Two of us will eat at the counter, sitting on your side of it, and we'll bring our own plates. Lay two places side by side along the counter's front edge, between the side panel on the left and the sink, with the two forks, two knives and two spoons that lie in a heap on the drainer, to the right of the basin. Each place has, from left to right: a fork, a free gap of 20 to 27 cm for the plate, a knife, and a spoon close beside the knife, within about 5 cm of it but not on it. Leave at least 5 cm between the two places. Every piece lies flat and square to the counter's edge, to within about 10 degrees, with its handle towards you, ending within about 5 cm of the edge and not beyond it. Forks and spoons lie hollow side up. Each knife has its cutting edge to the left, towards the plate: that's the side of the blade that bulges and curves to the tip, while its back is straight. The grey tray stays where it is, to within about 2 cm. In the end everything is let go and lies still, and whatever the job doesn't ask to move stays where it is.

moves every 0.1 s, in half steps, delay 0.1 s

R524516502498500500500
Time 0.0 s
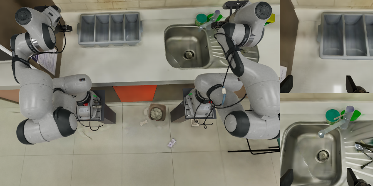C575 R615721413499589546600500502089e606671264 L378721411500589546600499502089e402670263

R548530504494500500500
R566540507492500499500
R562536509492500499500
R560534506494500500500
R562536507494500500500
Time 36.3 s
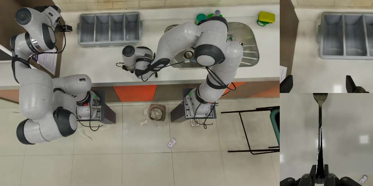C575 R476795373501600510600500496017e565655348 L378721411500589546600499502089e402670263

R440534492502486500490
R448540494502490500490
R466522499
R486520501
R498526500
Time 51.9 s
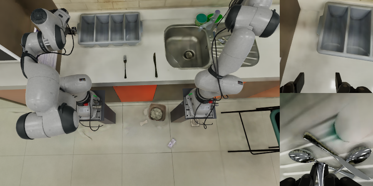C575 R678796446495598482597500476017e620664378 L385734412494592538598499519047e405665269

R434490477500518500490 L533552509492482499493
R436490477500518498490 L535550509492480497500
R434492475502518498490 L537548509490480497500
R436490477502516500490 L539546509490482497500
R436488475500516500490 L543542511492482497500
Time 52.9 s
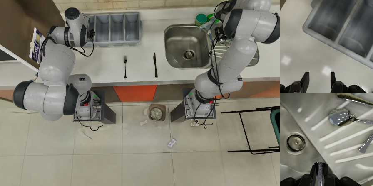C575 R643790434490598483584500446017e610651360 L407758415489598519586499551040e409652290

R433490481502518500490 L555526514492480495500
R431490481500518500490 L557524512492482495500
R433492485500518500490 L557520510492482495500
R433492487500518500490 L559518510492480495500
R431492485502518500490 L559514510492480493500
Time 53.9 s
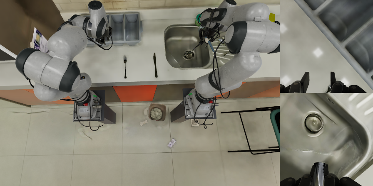C575 R608786426485598487563499422017e606645343 L437766420496600504563499578040e411645315

R428496493502518500490 L564500509494482494500
R430494495502518502490 L562498509492480493500
R430494495502518502490 L561496511495480492500
R428494497500518500490 L561496511495482492500
R426496498500518500490 L561496511495482492500
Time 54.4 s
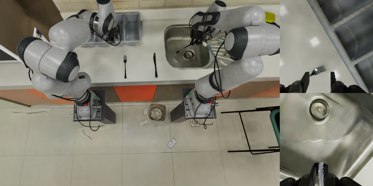C575 R589785424483598490549499413017e604644339 L453765422503600499548499588040e409644325

R426496502502518500490 L564496509495482492500
R431498505502518502490 L561496511495482492500
R429498505500518500490 L561494511496480494500
R427500509500518502490 L561494511496480494500
R427500513500518500490 L563496511499482492500
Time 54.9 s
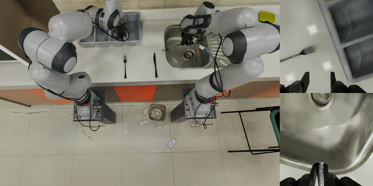C575 R571784424482598492535499406017e600644339 L469764424510599496532500595040e407645335

R429502513502518502490 L561498511499482492500
R429502513502518500490 L561498511499482492500
R427502513500518502490 L563500511497482492500
R429502515500518500490 L561504513499480490500
R427500517500518502490 L559516510499480492500
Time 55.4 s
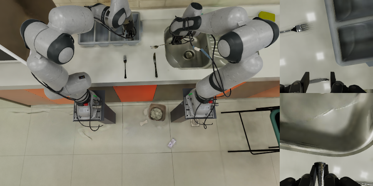C575 R553784426480598496519500402017e596645342 L485764427519598497515501599040e404647346

R427502511500518500490 L560522506501482492500
R427502509500518500490 L556532508501482492500
R429502511502518500490 L547540510501482490500
R435500509502514500490 L534546507500488494500
R445500508500508500490 L524542504
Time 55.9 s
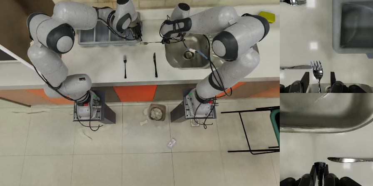C575 R534784428479598499504500400017e591646346 L498772428527596500500500600040e403651358

R455500507500506500490 L516532505
R477502506 L510516505
R480502502 L506516504
R480502504 L506518502
R474500504 L508520501
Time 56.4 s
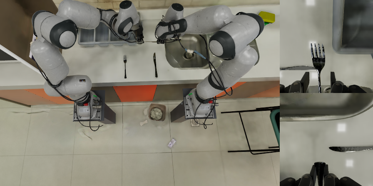C575 R527784428479598500501500400017e588647348 L500778428526596500499500600040e404654364

R480502504 L508516503
R484500505 L504512504
R484502505 L504512502
R482502503 L506514500
R484502503 L504514502
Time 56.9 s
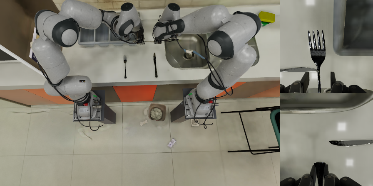C575 R523784428480598500501500400017e587648349 L501781428527596500499500600040e405656366

R490500503 L504508502
R494500504 L502504502
R500502504
R500502504
R500500504
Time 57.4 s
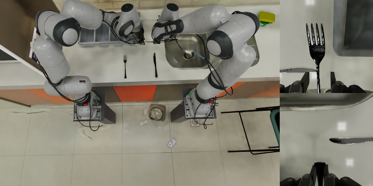C575 R522784429480598500501500400017e586648350 L502783428527596500499500600040e406656367

hold
hold
hold
hold
L502500500500500500460
L502502498500500500460
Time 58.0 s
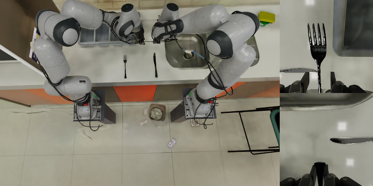C575 R522784429479598500501500400017e586648350 L502783429526596500499500600037e406656367

L500502498500500500463
L500504500500500500472
L500502500500500500482
L500502500500500500492
L500500500500500500495
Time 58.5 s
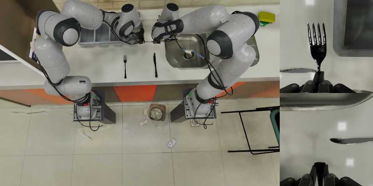C575 R522784429480598500501500400017e586648350 L502783428526596500499500600005e406656367

L500500500500500500495
R500498500500500500515 L500500500500500500495
R500498500500500500515
R506470500500500500515
R512442499500500500508
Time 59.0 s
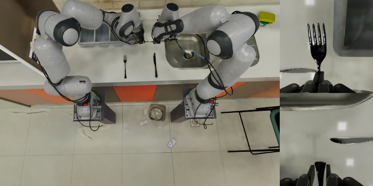C575 R522783429479598500501500400027e587648349 L502783428526596500499500600005e406656367

R522424498498504500500 L475500486
R528432496498506498500 L450500472
R544458495500508498500 L431498463500506500495
R557468494500508498500 L432496465500512500495
R569490489500508498500 L438498471498518500495
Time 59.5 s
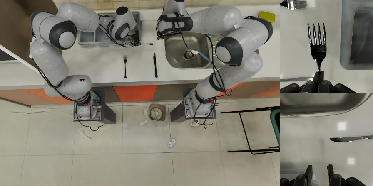C575 R530768429480598501495500400031e594644338 L490783423526597499503500600005e403652360

R571502491500510496500 L434500473498520502495
R569516491500510496500 L432500475500522502495
R569518493500510498500 L436500475500522502495
R567516493500510498500 L434502477500522502495
R567516493500510498500 L433502479498522502495
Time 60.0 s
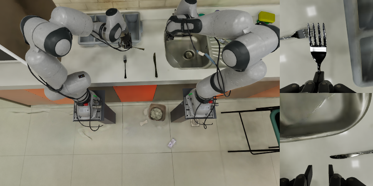C575 R548770427483598502486499401031e599643332 L474784417523597494523500597005e402647349

R565516491500508498500 L431500481498522502495
R567516491500508498500 L433502479498522502495
R569518491500510498500 L433502481500522502495
R567518493500510498500 L433504479500522502495
R567516493500508498500 L431502481498522502495
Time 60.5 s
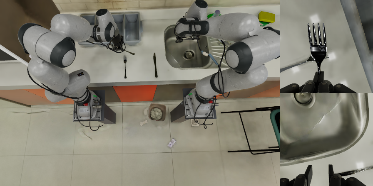C575 R565774425485599503477499403031e602643329 L456785413520597489543501590005e406645337

R569516495500508498500 L431502481498522502495
R569516495500510498500 L433502481498522502495
R568516497500510498500 L433504479498522502495
R566516499500510498500 L435502479498522502495
R568514501500508498500 L431502481498522500495
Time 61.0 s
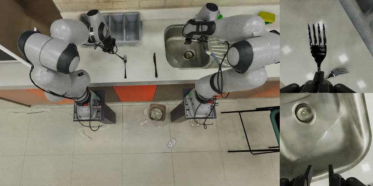C575 R583778424487599504468499405031e604643328 L439786409515598484560504580005e409644330

R568516503500508496500 L431502481498522502495
R568518505500510496500 L431504481498522502495
R566518507498510498500 L433502481498522502495
R566518507498508498500 L429502481498522502495
R568514509500508498500 L429502481498522504495
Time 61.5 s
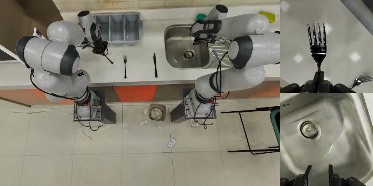C575 R599782425490599504461500408031e606643330 L424786405511598481574505567005e409644327

R568516509500510498500 L431502481498522502495
R568516509498510498500 L431502481498522502495
R569516513498508498500 L429502481498522502495
R567514515498508498500 L431504481498522504495
R567514513500510498500 L431504481498522502495
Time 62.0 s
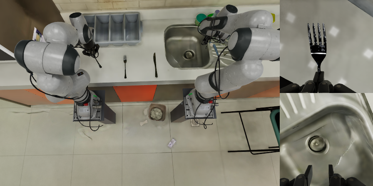C575 R618786428492600504452500412031e607644337 L405787400503597477587508549005e409644325

R565516515500510498500 L431502481498522502495
R565516515498510498500 L431502481498522502495
R565516517498510498500 L431502481498522504495
R567514519498508498500 L429504481496522502495
R565514517498508500500 L429506481496522502495
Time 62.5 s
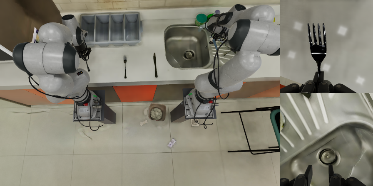C575 R635789432495600503444500417031e609646346 L387788396497597475595511530005e408644325

R565514517498510500500 L431508483498522502495
R565514519498510500500 L435518483498522502495
R565514521498510498500 L437528483498522502495
R565514521498510498500 L447544486496522502495
R565512521498508498500 L455554489496522502495
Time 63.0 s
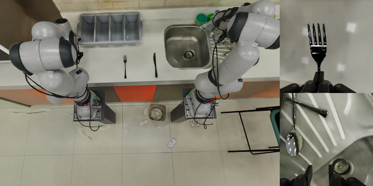C575 R651792436497600502437500422031e612649355 L372792392490596474599513511005e403644329

R565512521498508500500 L473562492498514502495
R564512523498510500500 L480566497500506502495
R564514523498510500500 L492570497
R562514523500510498500 L496570500
R559512520500508498500 L496542502
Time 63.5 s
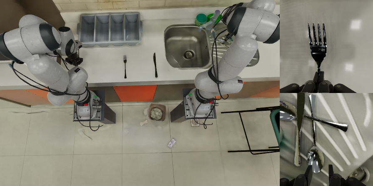C575 R669796441499600501430500429031e616655366 L367810390487596474599514502005e386645344

R549510518498506500500 L496512502
R539508515498506500500 L496492502
R521504510 L500494498
R518504505 L502500496
R516504505500502500500
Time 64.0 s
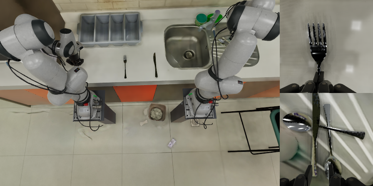C575 R678797444500600500427500431031e619659372 L367812391487596474599514502005e380647348

R523504508
R517506507498504500500
R514504507
R514502505
R516502503
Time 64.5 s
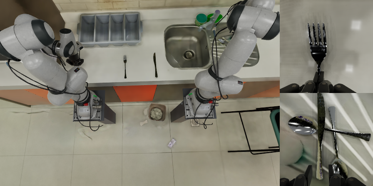C575 R682798446500600500426500433031e620661374 L367812391487596474599514502005e380647348

R514502505500502500500
R508502505
R502502502
hold
hold
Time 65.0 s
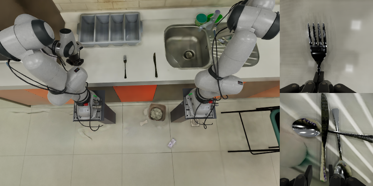C575 R684798446500600499425500434031e621662375 L367812391487596474599514502005e380647348

R500524498 L500498500500500500517
R502548494 L500496500500500500517
R506564494 L500468500500500500516
R506562498 L498440500500502500506
R502552502 L498422504
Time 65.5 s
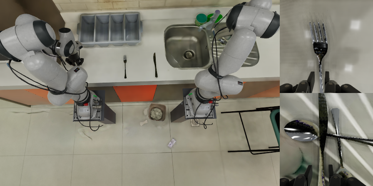C575 R685809445500600499425500434031e623666379 L366806391488596474599513502022e385646345

R502554504 L503426508
R502534502 L508464507
R502516504 L501468512
R500502504 L499468514
R498506502 L498458520
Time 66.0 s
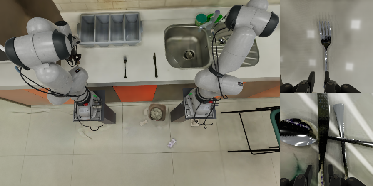C575 R685816445500600499425500434031e625671383 L367794394487596474599513502021e400643334

R500508500 L501474510
R502506502 L502484506
R502504502 L499484508
R502504502 L501478512
R502504502 L501482510
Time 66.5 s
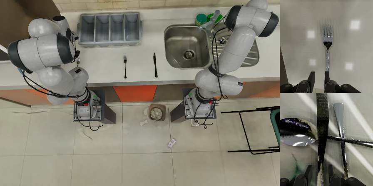C575 R685818445500600499425500434031e625671383 L367788396487596474599514501021e403643330

R500504502 L502486506
R500504502 L500486506
R500504502 L500484506
L499484508
L500492504
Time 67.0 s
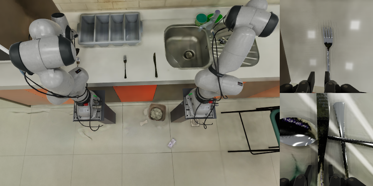C575 R685818445500600499425500434031e625672384 L367784398487596474599514501021e405643329

hold
hold
hold
hold
R500500500500502500469
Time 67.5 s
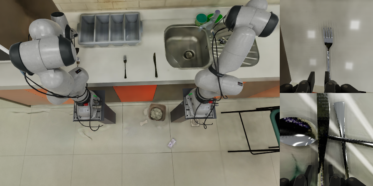C575 R685818445500600500425500434031e625672384 L367784398487596474599514501021e405643328

R500500500500502500469
R502498500500500500471
R502498500500500500481
R500492500500500500486
R500486498500500500486
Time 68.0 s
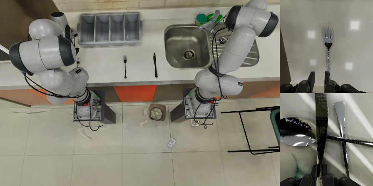C575 R685818445500600500425500434014e624670382 L367784398487596474599514501021e405643328

R498450498500500500486
R498420496
R496402496
R496408496
R498452494
